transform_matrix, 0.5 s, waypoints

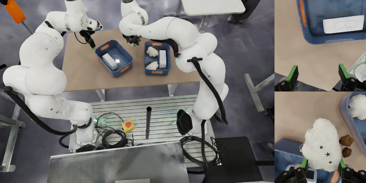R 515 31 151, 1 0 -100, -62 -78 -1, 56. L 480 320 198, 0 0 -100, -85 -52 0, 83. Camera -317 29 1047, 43 -1 -90, -7 -100 -2
right matrix: 0.785 -0.620 0.010 0.515 -0.620 -0.785 0.002 0.031 0.007 -0.008 -1.000 0.151; gripper: 0.056
left matrix: 0.519 -0.855 0.002 0.480 -0.855 -0.519 0.001 0.320 0.000 -0.002 -1.000 0.198; gripper: 0.083

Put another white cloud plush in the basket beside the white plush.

right matrix: 0.832 -0.552 0.043 0.506 -0.554 -0.831 0.048 0.171 0.009 -0.064 -0.998 0.146; gripper: 0.017
left matrix: 0.518 -0.855 0.000 0.487 -0.855 -0.518 0.004 0.372 -0.003 -0.002 -1.000 0.201
